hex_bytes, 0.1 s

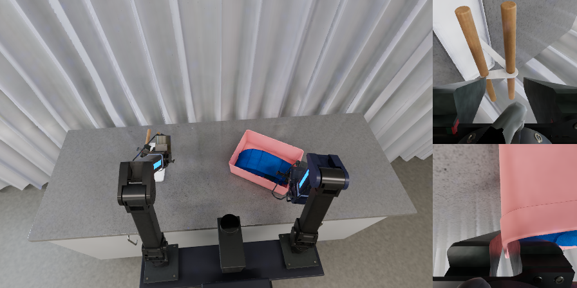R 355 1003 494, 26 68 69, -88 -13 46, 3. L -318 914 564, -53 68 50, -78 -63 4, 48. Camera 1085, -1 83 56, 100 2 0

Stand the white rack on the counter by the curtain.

800800800800800800FFF81681681A7F181A7E2712
